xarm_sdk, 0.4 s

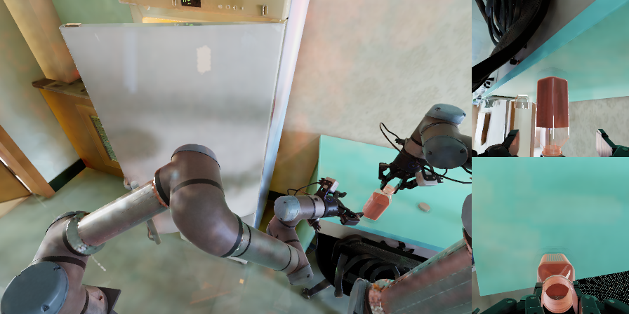R 458 -498 183, -1 0 -100, -37 -93 0, 35. L 414 -381 124, 36 -90 -26, 93 37 0, 87. Camera -112 18 773, 74 6 -67, 11 -99 3
right.set_servo_cartesian([457.6, -498.0, 183.4, -179.9, 0.4, -21.9])
right.set_gripper_position(343)
left.set_servo_cartesian([414.4, -381.5, 124.4, -179.8, 75.0, 112.1])
left.set_gripper_position(845)

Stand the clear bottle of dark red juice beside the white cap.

right.set_servo_cartesian([458.2, -503.3, 185.9, -179.9, 0.1, -21.9])
right.set_gripper_position(0)
left.set_servo_cartesian([414.4, -381.5, 124.5, -179.8, 75.1, 112.1])
left.set_gripper_position(847)
